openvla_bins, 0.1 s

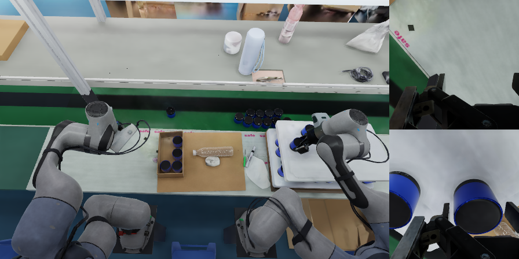R 522 74 1073, -17 35 92, -61 70 -38, 75. L -389 57 1027, -18 37 91, -52 75 -41, 88. Camera 1218, 1 -47 -88

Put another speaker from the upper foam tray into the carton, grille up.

128 128 128 129 127 127 103 128 128 128 128 128 128 254
